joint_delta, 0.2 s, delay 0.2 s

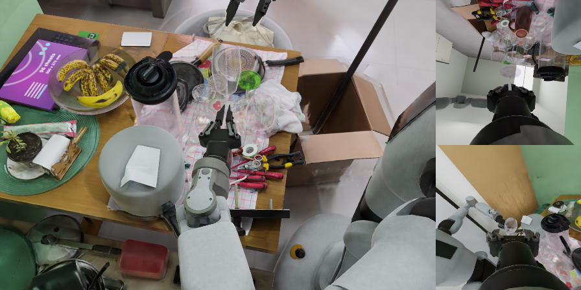R joints 41 37 -79 82 90 -37 -65, 489 -85 455, -8 90 -43, 85 -16 -50, 88. L joints 133 22 -59 -116 94 25 -21, 441 51 326, 37 -91 -18, 91 39 -14, 11. Camera 178 520 1040, 27 -44 -85, -86 -52 0

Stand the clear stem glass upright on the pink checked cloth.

R503501494500503502500499 L498498500497499500501489
